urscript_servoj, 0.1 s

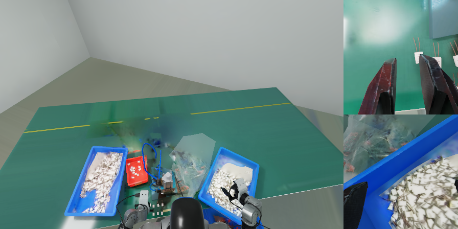R joints 1 -44 -49 -39 9 81 76, 229 -272 197, 72 37 -59, 40 -91 -9, 82. L joints 23 55 14 -47 -105 59 59, 157 205 52, 44 0 -90, 4 -100 1, 18. Camera -49 69 1094, 67 -1 -74, 1 -100 2
servoj([0.0199, -0.7695, -0.8477, -0.6854, 0.1514, 1.4152, 1.3304]) # right
rq_move(0) # right
servoj([0.4035, 0.9553, 0.2476, -0.8267, -1.8389, 1.0231, 1.0288]) # left
rq_move(198) # left

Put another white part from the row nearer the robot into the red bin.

servoj([0.4263, 0.9642, 0.1705, -0.8677, -1.8265, 0.9571, 1.0588]) # left
rq_move(199) # left
